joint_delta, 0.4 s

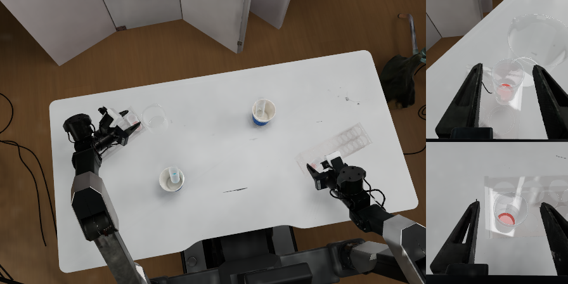R joints 13 89 -17 -32 0 -1, 302 -261 113, 75 18 -63, 24 -97 1, 59. L joints 10 140 -99 6 -53 40, 551 298 120, 55 -71 -45, -79 -61 -1, 51. Camera 144 105 1210, 25 -5 -97, -18 -98 0

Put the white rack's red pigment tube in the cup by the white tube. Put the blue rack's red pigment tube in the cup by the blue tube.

R500519505481501499459 L496508503489506495467
